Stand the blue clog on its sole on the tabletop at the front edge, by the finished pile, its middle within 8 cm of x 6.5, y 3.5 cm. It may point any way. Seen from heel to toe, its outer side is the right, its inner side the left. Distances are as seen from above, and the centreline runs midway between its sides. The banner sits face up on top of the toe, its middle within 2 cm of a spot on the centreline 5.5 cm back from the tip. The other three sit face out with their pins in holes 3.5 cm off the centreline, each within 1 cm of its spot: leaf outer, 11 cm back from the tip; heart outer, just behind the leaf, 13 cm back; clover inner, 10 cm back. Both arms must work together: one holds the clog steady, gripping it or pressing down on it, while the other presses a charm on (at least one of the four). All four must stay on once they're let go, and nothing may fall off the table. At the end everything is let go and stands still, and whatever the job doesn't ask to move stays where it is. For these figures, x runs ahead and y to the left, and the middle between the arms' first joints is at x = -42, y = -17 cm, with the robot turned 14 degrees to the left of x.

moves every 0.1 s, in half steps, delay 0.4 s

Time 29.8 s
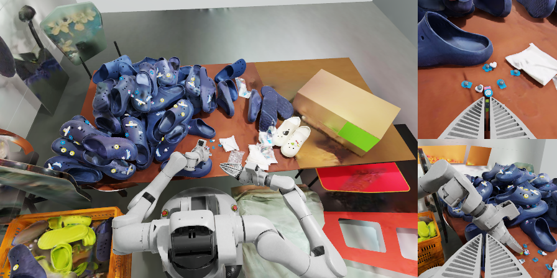C557 R515770381414525545547501588004e599742258 L496819434523575562594500465005e413755329

hold
hold
hold
R499498502496498502500 L500468500
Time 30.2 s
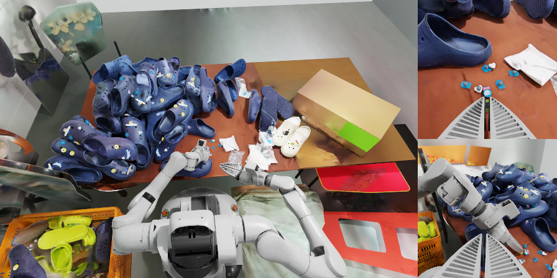C557 R515770381414525545547501588004e599742258 L496819433523575562594500465005e413755329

R496498505493494505500 L498438499500500497500
R496496507492494506500 L504422498
R499496507496496505500 L504448498
R499496507493496505500 L507450492500500484500
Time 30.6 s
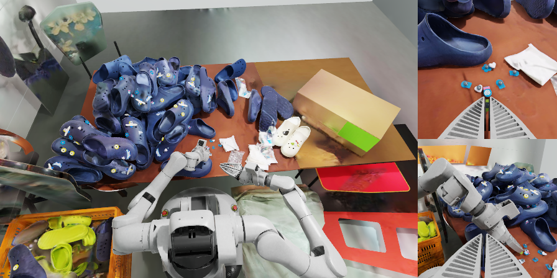C557 R515770381414525545546502589004e599743259 L496817433522575562594500466005e413755329

R496494507491494508500 L501438487498498472500
R498494509492494506500 L499452483497498476500
R496494510491494508500 L503460479496500475500e459502477
R496494510489492509500 L500454476495498466500e443500471
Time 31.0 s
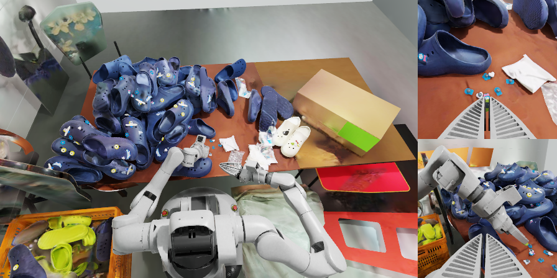C557 R514770381412524540543508590004e600743263 L496804433526574562594495466005e413756328

R497492513488492511500 L486448482498496463500
R497490516488492511500 L496454478496498462500
R497490513488492511500 L500458473495498461500
R498490514489492509500 L503456473495498461500e456506448
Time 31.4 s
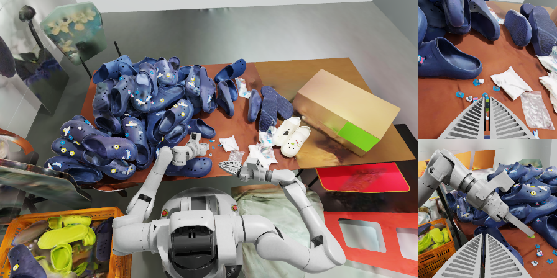C557 R513770382408522534538517591004e602743269 L496793429541568561591474468005e407758323

R497490516489492509500 L504458469495498461500e457504443
R497488516489492509500 L494458473495498461500
R497486516488492511500 L496464465496498459500
R497486516488492511500 L499468462496498459500
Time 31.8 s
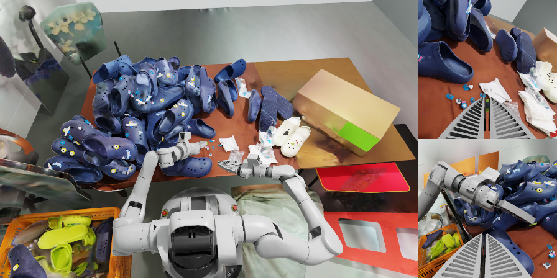C557 R512769383405517527531528591004e602744277 L496782425557556559581450470005e399759313

R498486517489492509500 L501474453493498459500
R498484517491492511500 L500476452493498459500
R497484519489492512500 L500478449494498458500
R494484519489494512500e497498546 L498482448494498458500
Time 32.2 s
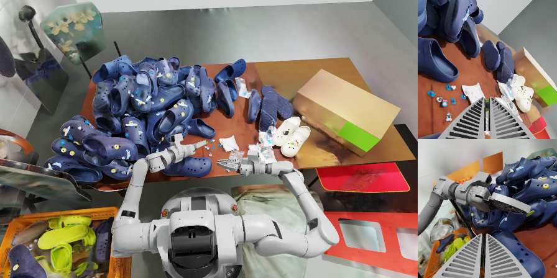C557 R510769385403513521524538589004e602745284 L494774421568542560567431473005e394761303

R494482519488494511500e497496546 L498486445493498459500
R497484519489492509500 L496486444493498459500
R491482519491492511500 L495488448495498461500
R488482519492494509500 L494490455495498466500
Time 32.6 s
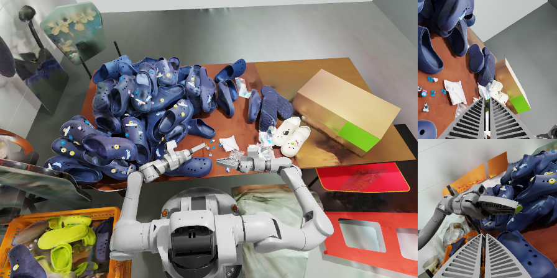C557 R509768386401507514515547587004e601748292 L493768412577524560546414476005e395765287

R490486515493496508500 L493498465496498475500
R495490509e503492518 L496500480499498486500
R492494506e506488511 L496500486499498489500
R491492511 L493496486498498487500
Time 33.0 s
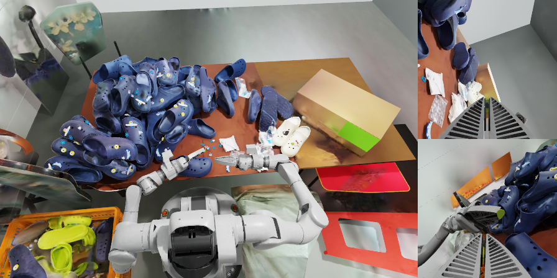C557 R507766388400501507507556583004e599749300 L492764401580503560519404480005e398767272

R485490508 L493498486498498487500
R486490504 L495494488499498489500
R487492502499498502500 L496496489499498489500
R487492502 L495496490499498492500
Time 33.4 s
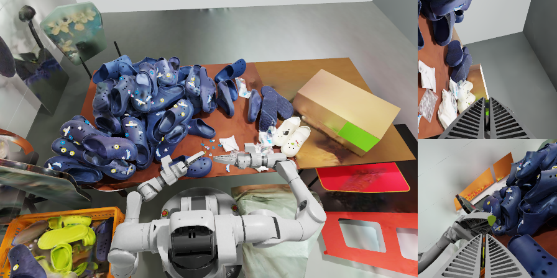C557 R505766389400499507505558581004e598749302 L492763397580497560511403481005e399767266

R489492504 L495500490499500492500
R489494504e506490508 L495498490499500492500
R490496502e508488507 L497500495
R499492504 L498498496
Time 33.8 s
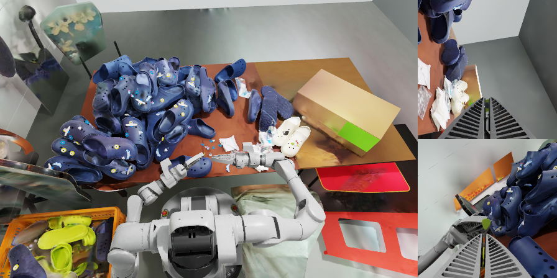C557 R503765390400499506504558581004e598749303 L491762394579492561503402482005e401767263

R502490504
R500494503
R500494503
R499494502
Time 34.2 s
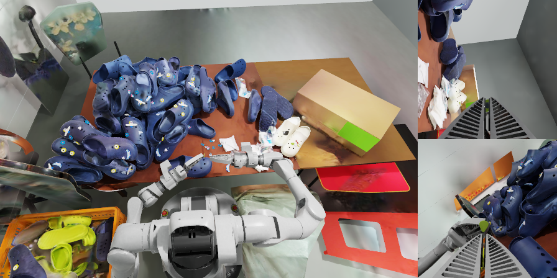C557 R501766390400499506504558581004e598748304 L491762393578490561501402482005e401767261

R499494502
R500494503
R500494503
R500494503
R499494502
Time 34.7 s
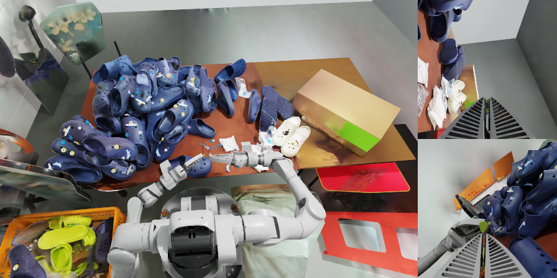C557 R501765390400499506504558581004e598748304 L491762393578489561500402482005e401767261

R500494500
R500496500
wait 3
R497494503
R493492505
R493492505
R492492503
R490492505
R490492505
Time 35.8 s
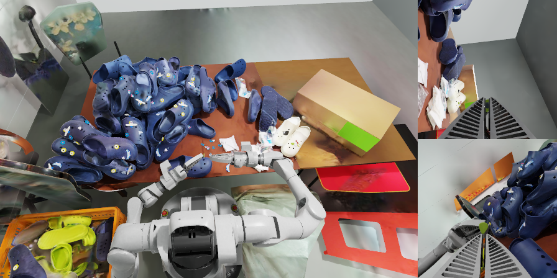C557 R501764390400499506504558581004e598748305 L491762393578489561500402482005e401767261

R489492504
R489492504e506490508
R490492502e508488507
R493490505
